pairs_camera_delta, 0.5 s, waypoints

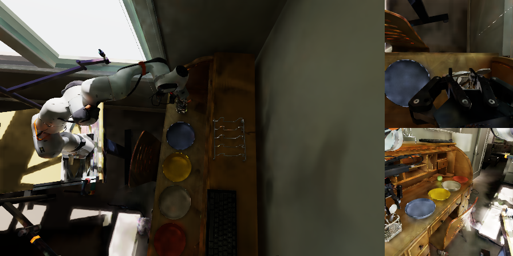R -143 -196 1183, -28 27 92, 9 -95 31, 38. Camera 1270, 0 -28 -96

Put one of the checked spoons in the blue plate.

position x=-33 y=-20 z=-70 rotation rx=-1.0 ry=+0.4 rz=+0.5 grip=-38
